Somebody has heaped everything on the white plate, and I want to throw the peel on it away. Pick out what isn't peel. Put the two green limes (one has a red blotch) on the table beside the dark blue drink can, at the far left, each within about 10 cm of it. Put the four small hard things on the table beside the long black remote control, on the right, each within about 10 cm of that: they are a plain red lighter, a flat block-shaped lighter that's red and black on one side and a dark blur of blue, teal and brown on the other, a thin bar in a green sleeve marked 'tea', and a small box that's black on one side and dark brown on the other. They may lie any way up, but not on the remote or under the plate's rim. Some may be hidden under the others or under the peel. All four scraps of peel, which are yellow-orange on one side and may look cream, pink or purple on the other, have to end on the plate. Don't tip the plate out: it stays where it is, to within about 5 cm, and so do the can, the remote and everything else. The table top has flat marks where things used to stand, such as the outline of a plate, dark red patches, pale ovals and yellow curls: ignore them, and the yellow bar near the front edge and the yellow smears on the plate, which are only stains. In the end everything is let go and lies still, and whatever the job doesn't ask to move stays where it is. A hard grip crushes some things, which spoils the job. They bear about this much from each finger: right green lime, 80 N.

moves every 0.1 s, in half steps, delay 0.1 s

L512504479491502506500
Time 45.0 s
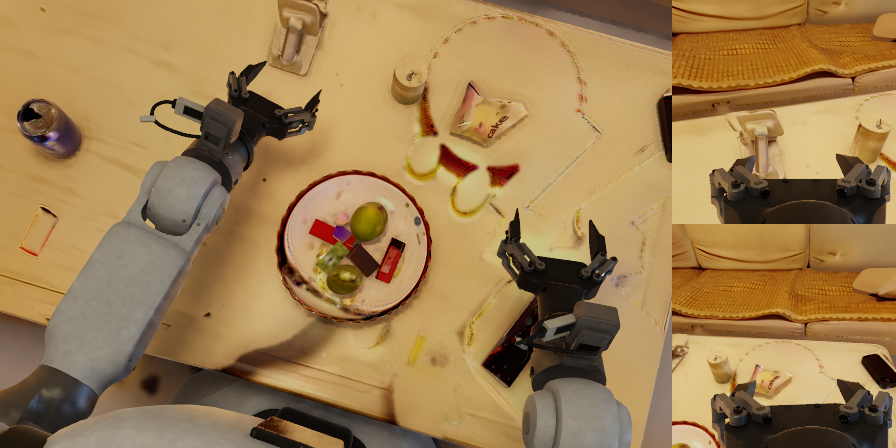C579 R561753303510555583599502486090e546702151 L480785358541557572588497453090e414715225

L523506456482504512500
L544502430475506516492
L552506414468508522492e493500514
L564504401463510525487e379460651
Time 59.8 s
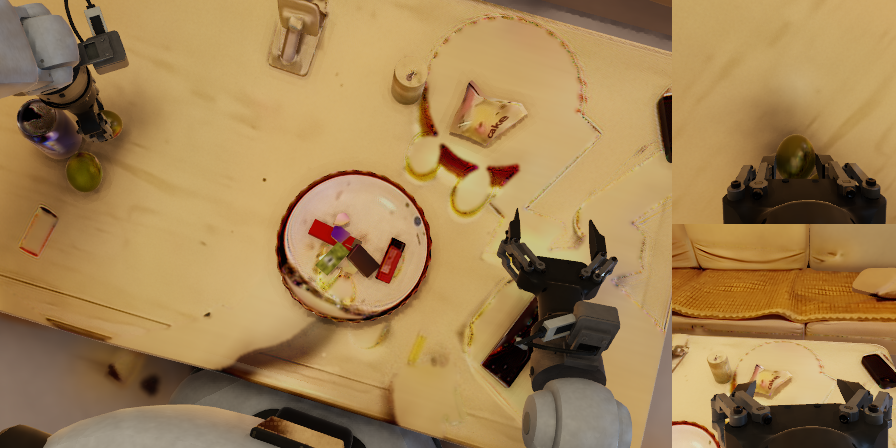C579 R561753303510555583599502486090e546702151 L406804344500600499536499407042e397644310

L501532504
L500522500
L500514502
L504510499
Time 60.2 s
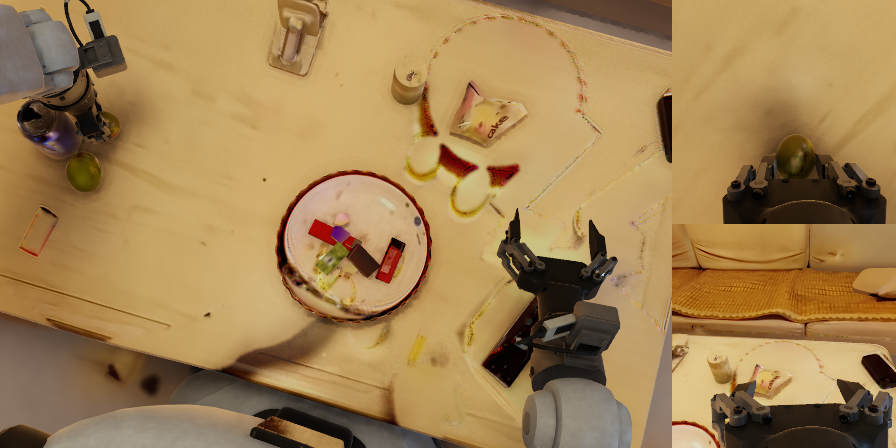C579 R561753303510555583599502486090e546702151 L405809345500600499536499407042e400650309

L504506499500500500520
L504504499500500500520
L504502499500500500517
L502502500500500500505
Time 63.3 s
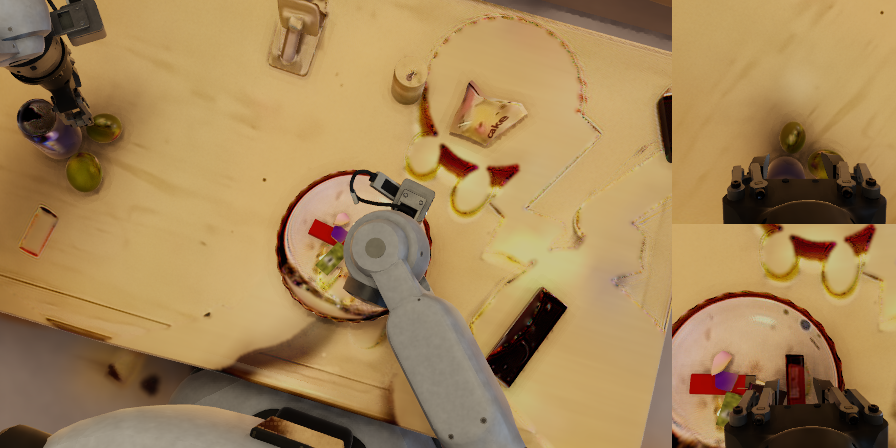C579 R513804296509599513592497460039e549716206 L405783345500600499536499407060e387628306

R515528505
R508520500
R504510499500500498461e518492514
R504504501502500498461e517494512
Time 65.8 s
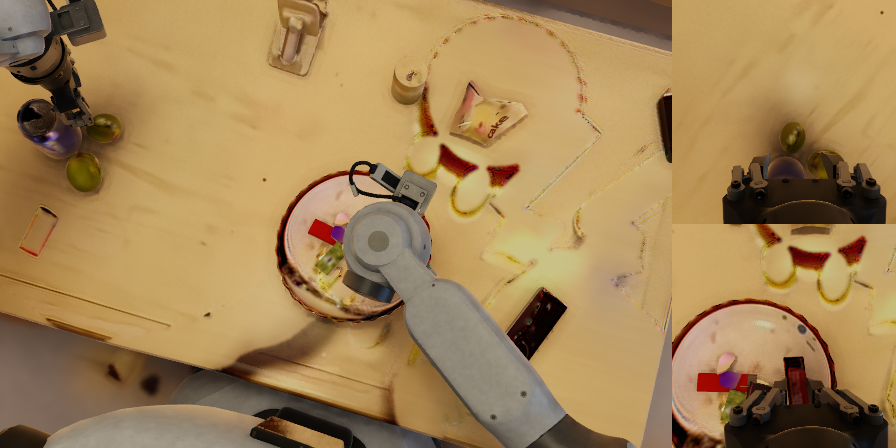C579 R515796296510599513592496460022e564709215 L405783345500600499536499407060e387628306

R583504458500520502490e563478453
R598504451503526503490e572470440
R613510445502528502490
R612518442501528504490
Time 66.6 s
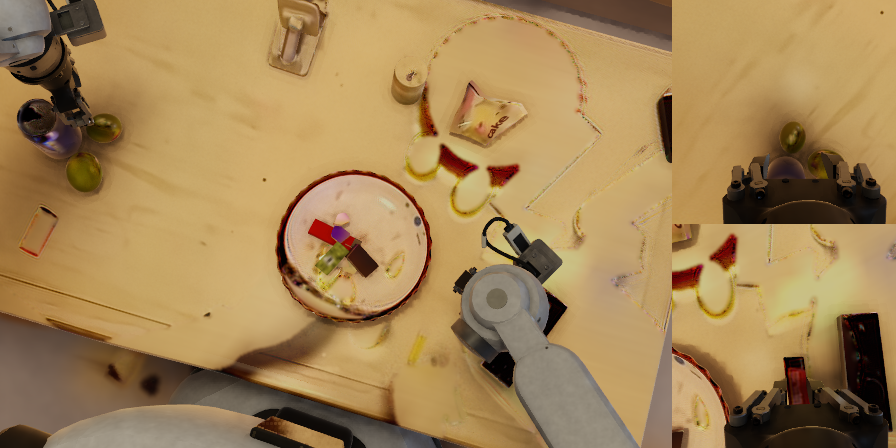C579 R548806280509599513574501433022e581702195 L405783345500600499536499407060e387628306

R505534497
R501526496
R502516498e487508497
R502510498
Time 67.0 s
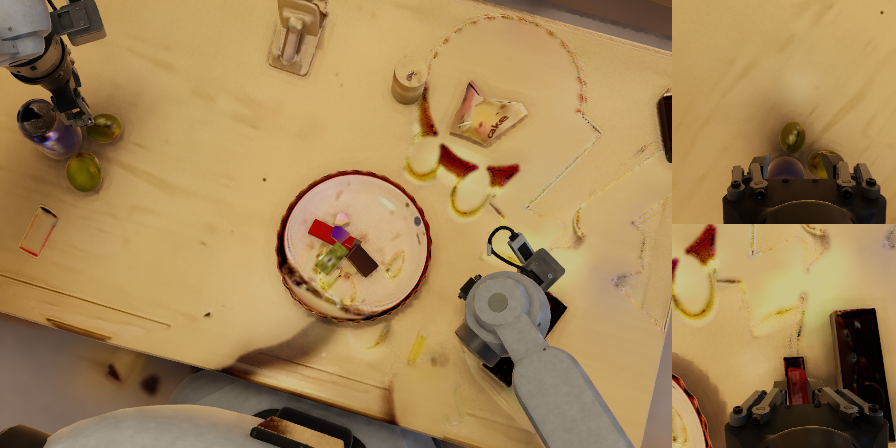C579 R550812279510599512573501432022e580703195 L405783345500600499536499407060e387628306

R502506498500502500520
R502504500500500500520
R500502500500500500518
R500502500500500500506
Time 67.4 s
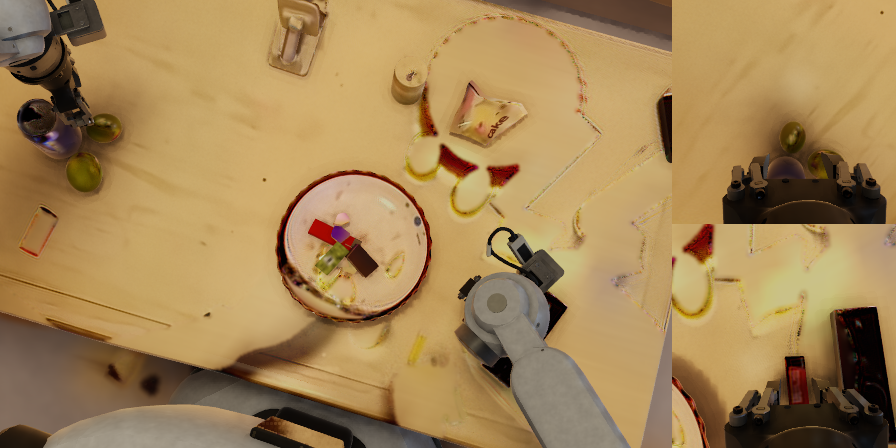C579 R550813279510599512573501432038e579703195 L405783345500600499536499407060e387628306

hold
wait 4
R497474497
R493448495
R460430505502500500500
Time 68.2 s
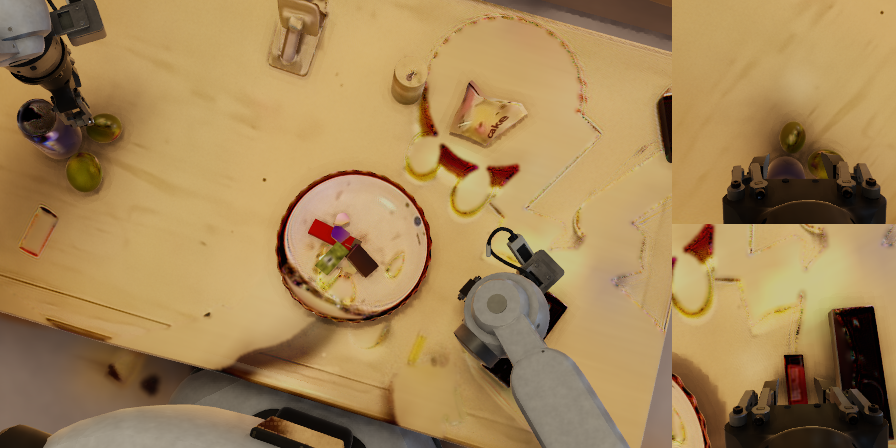C579 R549810279510599511573500432041e578703194 L405783345500600499536499407060e387628306

R431428514505500497500
R390444523508500498500
R377462526505500497500
R368484524505498497500
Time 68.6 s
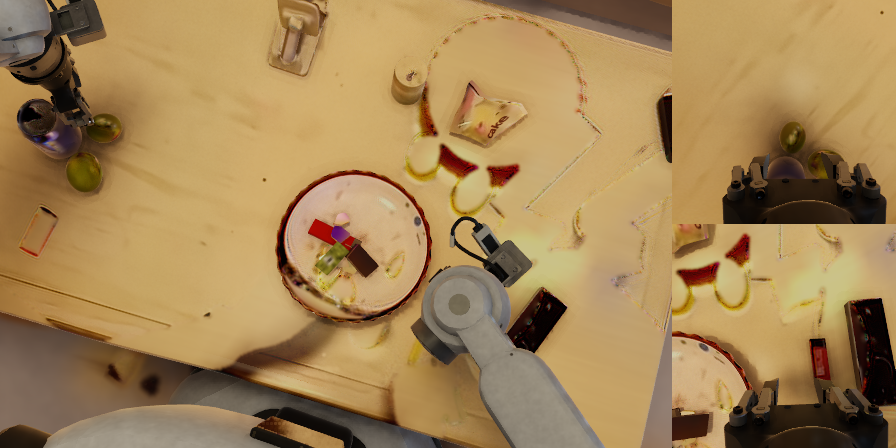C579 R535798281514598514572500431041e573706196 L405783345500600499536499407060e387628306

R372494525507498496500
R375504516505500495500e403536535
R373504519505500495500e398530540
R378508514503500495500
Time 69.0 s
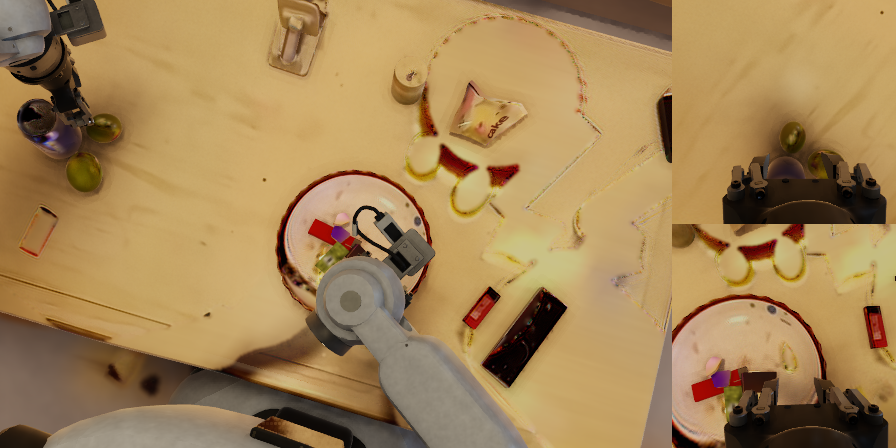C579 R509796287517597519572501431041e556714204 L405783345500600499536499407060e387628306

R390510513503500495500
R423516512
R446522506
R481516504e487498524
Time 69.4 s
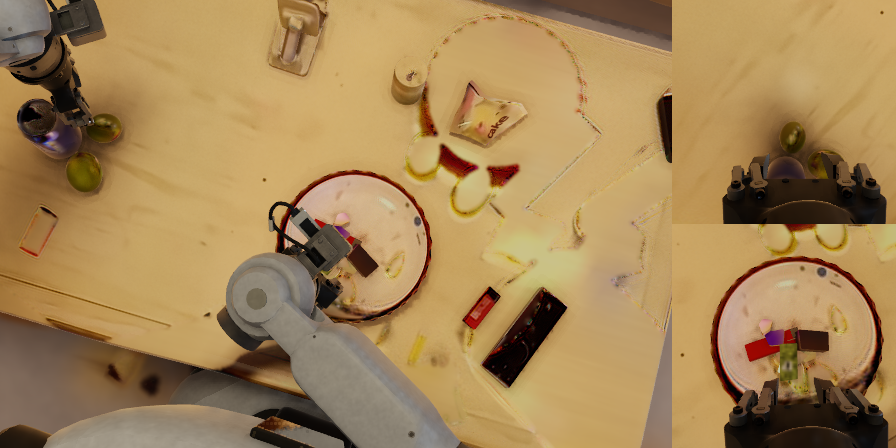C579 R489799290519596521572501431041e540716210 L405783345500600499536499407060e387628306

R494504501e502498516
R505500503
hold
hold
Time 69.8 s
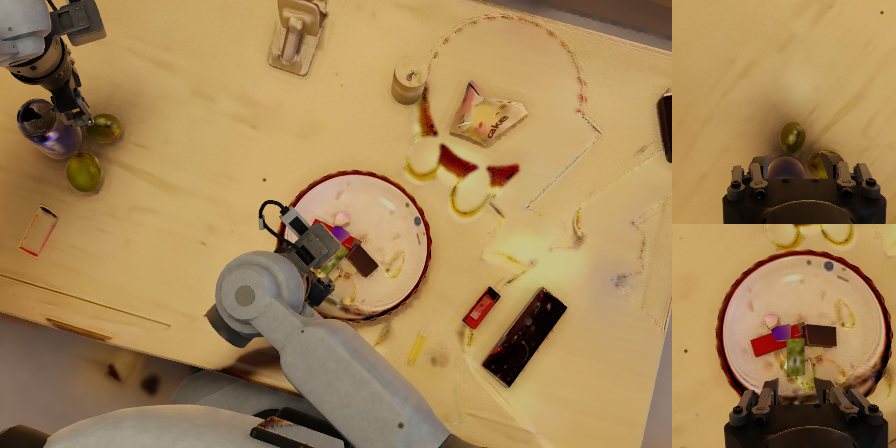C579 R487800290519596521572501431041e539716212 L405783345500600499536499407060e387628306

hold
R502506500
R502512502
R502514502
R502512502502498500500e516496515
R500512502e519494518
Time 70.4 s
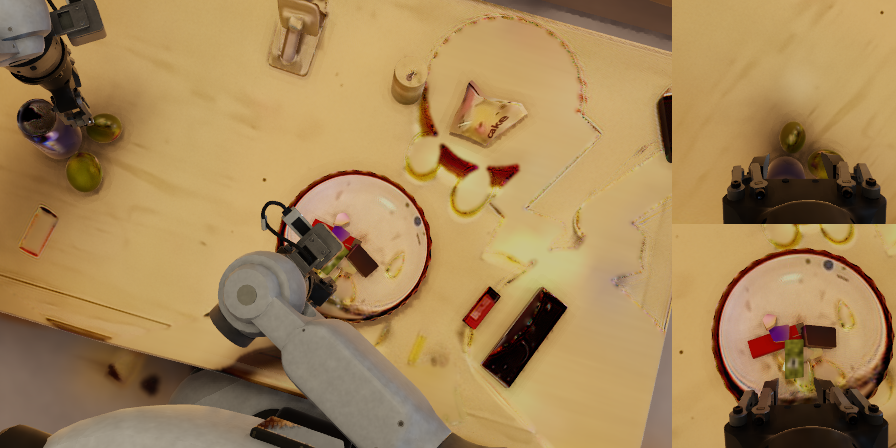C579 R488802290519596521572501431041e539716213 L405783345500600499536499407060e387628306

R505512503
R503512503
R502514502
R502512502e512496516
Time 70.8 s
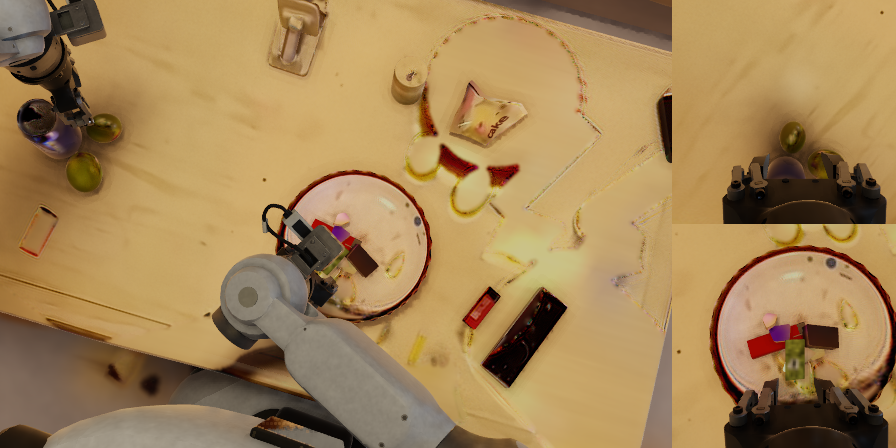C579 R488804291519596522573501431041e541716215 L405783345500600499536499407060e387628306

R500512502e513494520
R506512507
R505514503
R503514503
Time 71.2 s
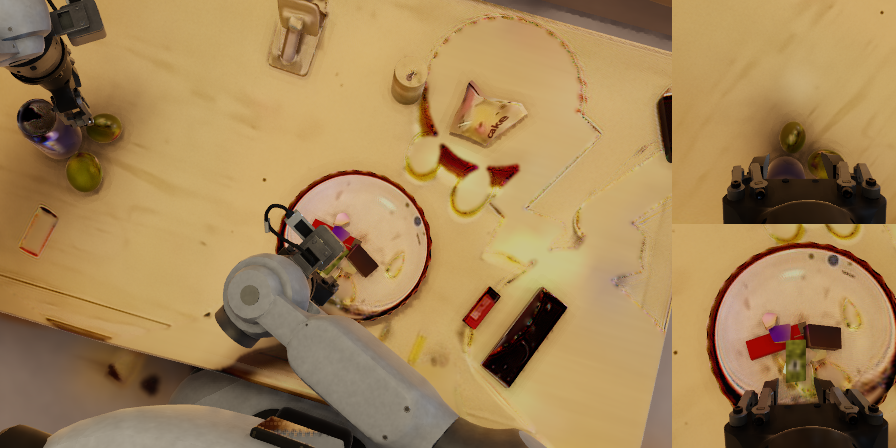C579 R489807291519596522573501431041e543715218 L405783345500600499536499407060e387628306

R503514503
R501510504e510494518
R498506502e513492522
R503504505
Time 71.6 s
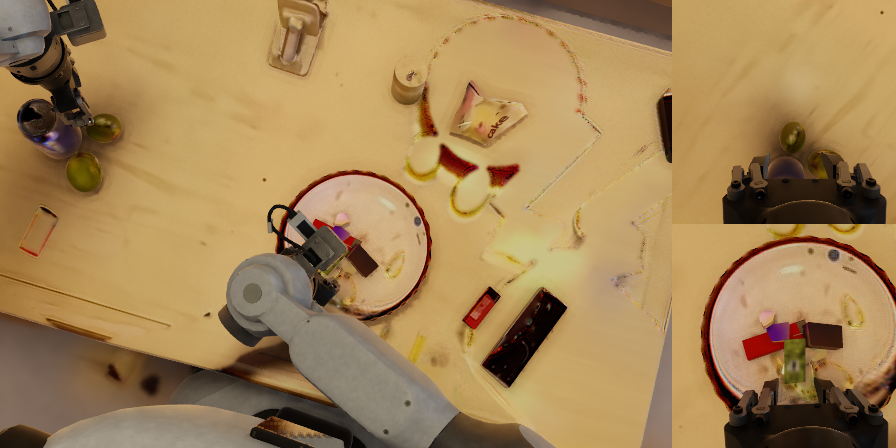C579 R489809291519596522572501431041e543714219 L405783345500600499536499407060e387628306

R502506502
R502506502
R500506502
R500500500
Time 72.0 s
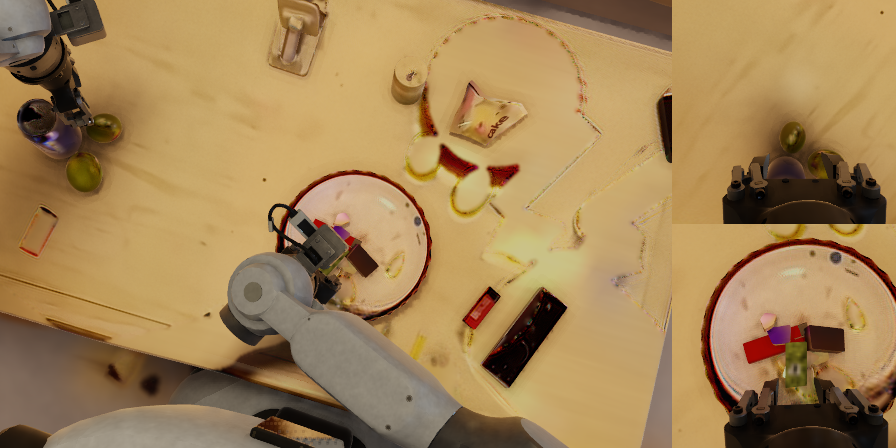C579 R490810292519596522573501431041e544714221 L405783345500600499536499407060e387628306

R500500500
hold
hold
R500500500500500500460
R500500500500500500460
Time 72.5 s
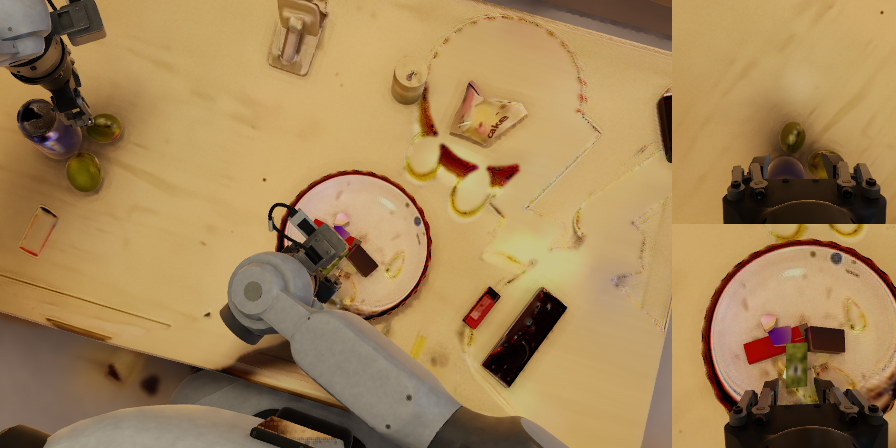C579 R490810292519596522573501431035e544714221 L405783345500600499536499407060e387628306

R500500500500500500470
R500500500500500500478
R500500500500500500478
R500500500500500500478
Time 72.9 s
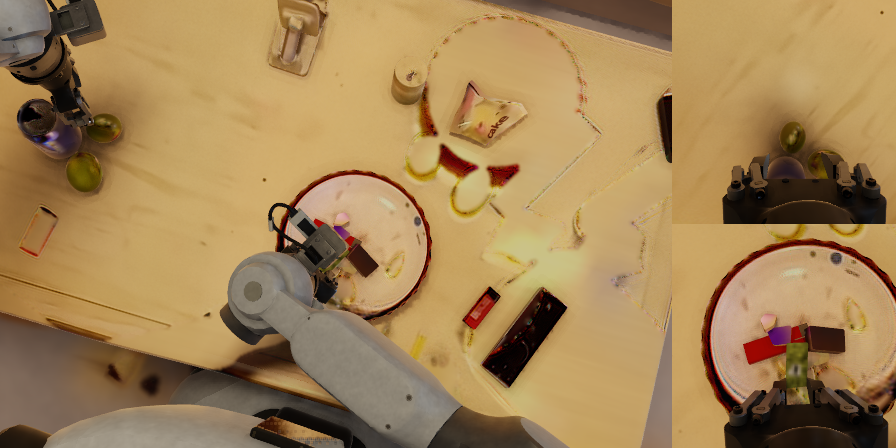C579 R490810292519596522573501431023e544714221 L405783345500600499536499407060e387628306

R500486500
R500474500
R497458503
R499448504
R497450505e522492515
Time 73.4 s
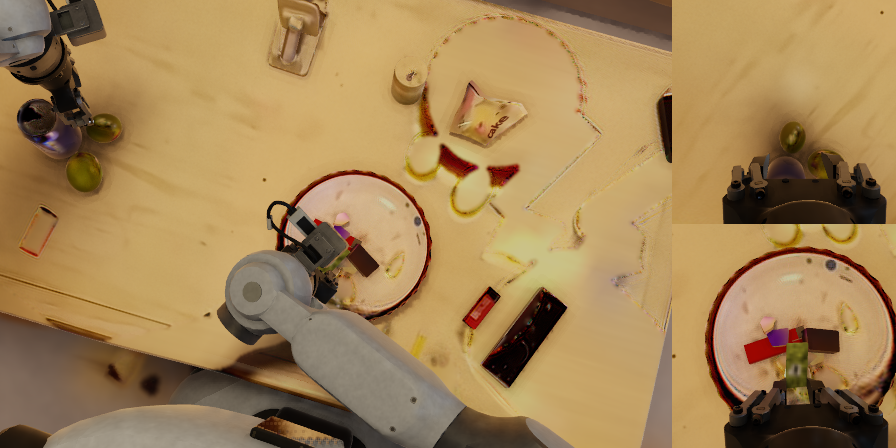C579 R490804292520596522572500431023e545714221 L405783345500600499536499407060e387628306

R497458505e521490518
R499476504
R498492502
hold
